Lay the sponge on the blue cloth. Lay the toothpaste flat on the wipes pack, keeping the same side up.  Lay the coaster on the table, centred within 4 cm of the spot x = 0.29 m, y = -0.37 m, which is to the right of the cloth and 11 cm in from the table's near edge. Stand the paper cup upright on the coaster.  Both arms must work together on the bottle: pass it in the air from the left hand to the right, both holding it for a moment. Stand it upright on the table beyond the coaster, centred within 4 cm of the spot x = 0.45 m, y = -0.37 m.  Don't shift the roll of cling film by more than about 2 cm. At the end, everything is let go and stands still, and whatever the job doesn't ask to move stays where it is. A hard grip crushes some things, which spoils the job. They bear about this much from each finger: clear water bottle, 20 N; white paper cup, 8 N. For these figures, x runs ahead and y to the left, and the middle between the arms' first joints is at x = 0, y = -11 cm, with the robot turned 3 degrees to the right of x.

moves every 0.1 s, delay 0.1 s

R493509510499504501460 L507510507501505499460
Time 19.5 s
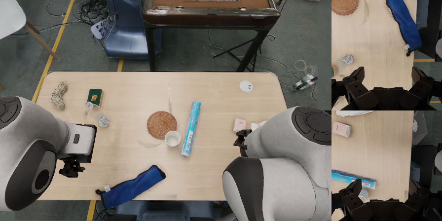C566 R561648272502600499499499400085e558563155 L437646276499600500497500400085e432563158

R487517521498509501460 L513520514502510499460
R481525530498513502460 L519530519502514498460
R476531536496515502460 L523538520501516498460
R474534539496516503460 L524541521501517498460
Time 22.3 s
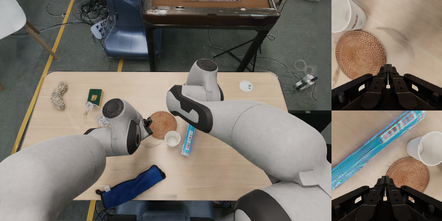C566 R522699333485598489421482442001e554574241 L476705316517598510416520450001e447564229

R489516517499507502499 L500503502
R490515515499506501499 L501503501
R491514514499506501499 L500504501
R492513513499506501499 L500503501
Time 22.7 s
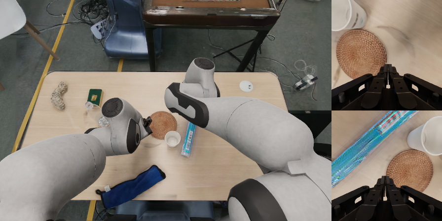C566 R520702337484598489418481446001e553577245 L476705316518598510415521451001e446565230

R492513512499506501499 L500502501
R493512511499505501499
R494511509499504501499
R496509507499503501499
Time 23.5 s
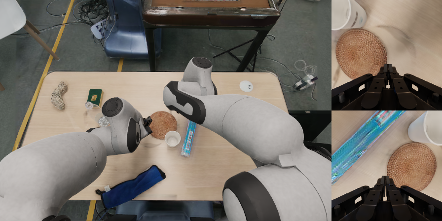C566 R518704340483598490416480449001e552580247 L476706316518598510415521451001e447565231

R498506503
R498505502
R499503501
hold
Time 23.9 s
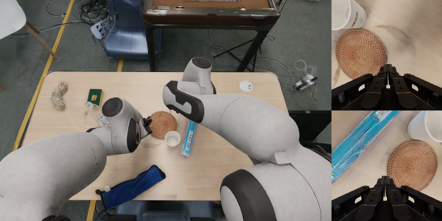C566 R518706340482598489416479451001e552581248 L476706316518598510415521451001e447565231

hold
R501498500
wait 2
R500499498
R500499498
R500499498
R500499498
R500499498
R501511497 L500511498
R502521496 L500521497
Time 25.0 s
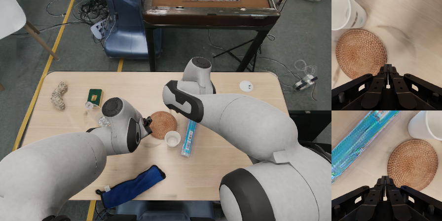C566 R518706341482598489415479451001e552582249 L476706316518598510416521451001e447565231

R502529496 L500528496
R502526497 L499526498
R502525500 L498526501
R501522501 L498523503
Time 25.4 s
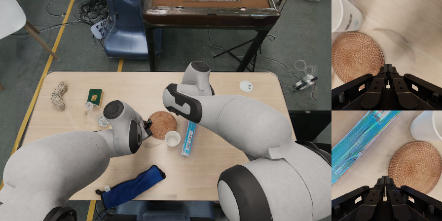C566 R518711339482598488415479452001e552584251 L477711314519598508416520450001e447567234

R501519502 L499521505
R501517502 L499518506
R500515503 L500516507
R500514503 L500515507
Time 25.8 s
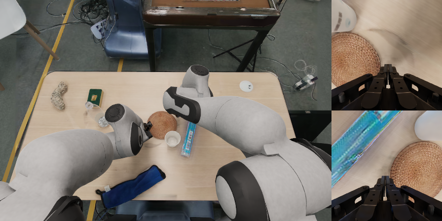C566 R518716339482598488415478452001e551586252 L476715314518598508416520450001e448569237

R500512503 L500514508
R500511504 L500513507
R501510504 L500511507
R501509504 L501510507
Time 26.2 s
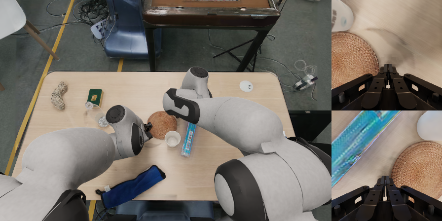C566 R518719339482598488415479452001e551587253 L476718314518598508416520450001e448570239

R500509504 L501510507
R500509504502498500499 L501510507
R500508504502498500499 L500509507
R500507505502498500499 L500507507
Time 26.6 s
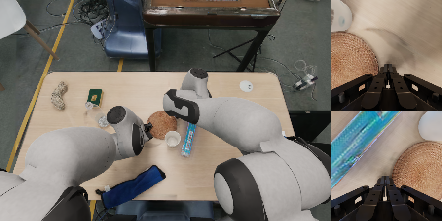C566 R518720338482598488415479453001e551587254 L476719314519598508416520450001e448571240

R500505505502498500499 L500506507
R500505505502498501499 L500505507
R500505505503498501499 L500505507
R500505505503498501499 L500505505
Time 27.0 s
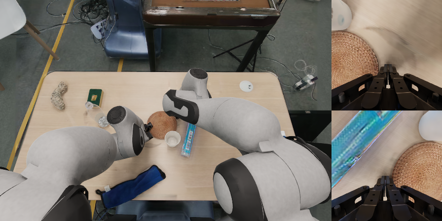C566 R518720338482598488415479452001e551588254 L476719314518598509416520450001e448571240

R500504504 L500505504
R500504502 L500504503
R501504501 L500504502
R501504501 L500504501
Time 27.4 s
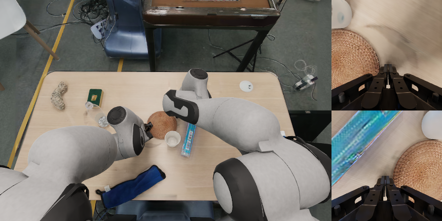C566 R518720339482598489416479451001e551588254 L476720315518598510416521451001e448572241

R501504501 L500504501
R501504500 L500504501
R501504500 L500504501
R501504500 L500504501
R501504500 L500504501
R501504500 L500504501
R501504500 L500504501
R499502500 L501502502
R498499499 L503500503
R497499498 L504500504
R496500497 L505500503
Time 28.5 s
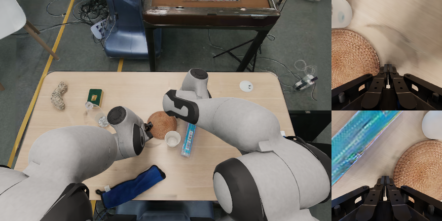C566 R518720339482598489416479450001e551588254 L476720316518598510416521451001e448572241

R495500497 L505500502
R494500496 L505500501
R493499496 L505500501
R492499495 L506500501
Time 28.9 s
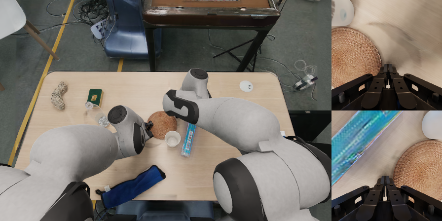C566 R518720340482598490416479450001e551588254 L477720317519598510416521451001e449572242

R491500494 L506500500
R492500493 L507500500
R492500492 L507500500
R492500491 L507500500
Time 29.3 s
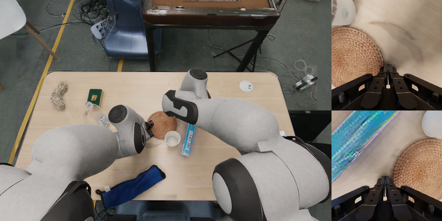C566 R517720340482598490416480450001e551588254 L478720317519598511416522451001e449572242

R491500491 L507500500
R490500490 L507500500
R490498490 L506499499
R500500500500500500499 L500500500500500500499
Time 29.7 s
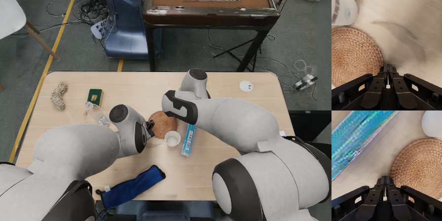C566 R517720340482598491416480450001e551588254 L478720318519598511415522452001e449573242

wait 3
R498500497 L499500498
R497499495498501500499 L499499495499499501499
R496499494 L500499496
R495499494 L501499496
R494499493 L502499497
R493499492 L503499498
R492500491 L504500498
R491500491 L505500499
R491499491 L505499499
R491498491 L505498499
R491495491 L505495499
R491491491 L505491499
R491482491 L505482499
R492473491 L504473498
R492462491 L504462498
R493453490 L504452497
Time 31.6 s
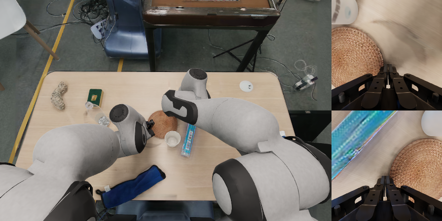C566 R517718341482598492416480449001e551586253 L478718319519598511415522452001e449571241

R494452487497501500499 L504450495
R494454484496501499499 L504451493
R494465482495501499499 L504463490
R494476479494502499499 L504473488
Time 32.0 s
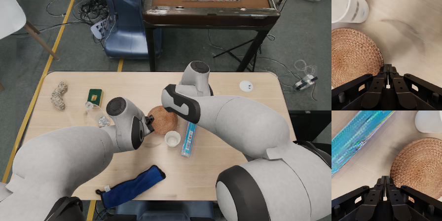C566 R517708343482598494416481449001e551583250 L478708321519597512415522452001e448568236

R494485479494502499499 L504482487
R494489479494502499499 L504486488
R494490479494501499499 L503487489
R494489480494501499499 L503487490
